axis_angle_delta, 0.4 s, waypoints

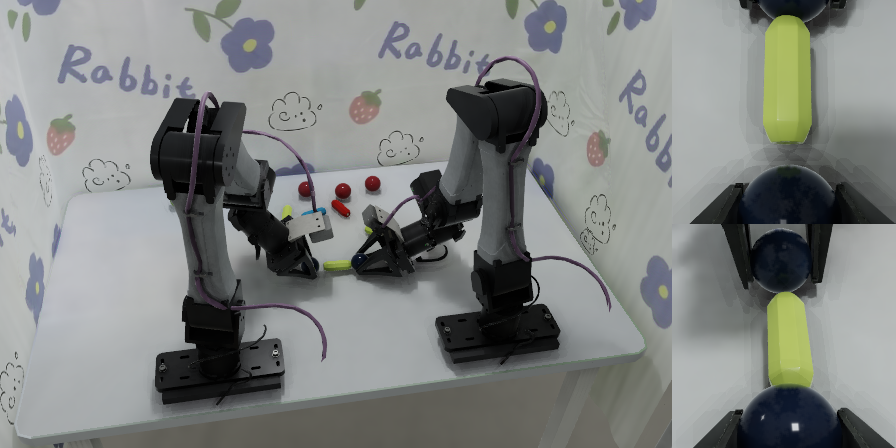R 207 -42 16, 3 89 -45, 100 -6 -6, 35. L 210 59 20, -2 -60 -80, -100 1 2, 35. Camera -660 162 864, 75 -13 -65, -17 -99 0

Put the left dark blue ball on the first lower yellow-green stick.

right position: 0.0 0.0 0.0; gripper: 2.4
left position: 0.1 -0.1 0.0; rotation: -0.17 -0.18 0.97 0.5; gripper: 2.4
